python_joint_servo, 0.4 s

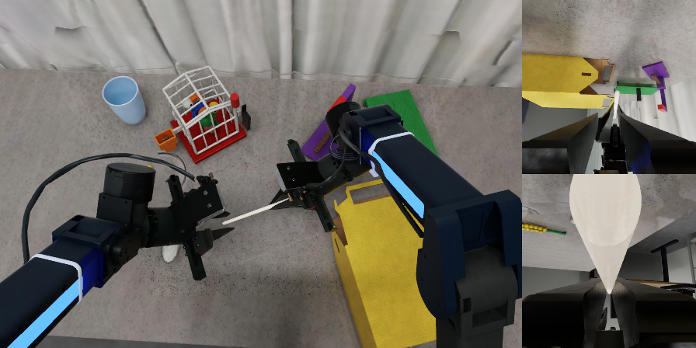R joints 15 134 101 -63 -54 -100, 369 -14 184, -29 77 -57, -93 -36 0, 5. L joints -11 92 48 -11 41 46, 326 72 217, 25 -73 -64, 94 34 -1, 25. Camera 138 -3 873, 39 2 -92, 2 -100 -2
right.servo_j([0.260, 2.343, 1.755, -1.104, -0.936, -1.753])
right.gripper.move(0.005)
left.servo_j([-0.192, 1.610, 0.835, -0.200, 0.713, 0.808])
left.gripper.move(0.025)

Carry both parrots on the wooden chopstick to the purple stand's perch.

right.servo_j([0.260, 2.343, 1.755, -1.103, -0.934, -1.754])
right.gripper.move(0.000)
left.servo_j([-0.188, 1.607, 0.834, -0.187, 0.695, 0.798])
left.gripper.move(0.026)
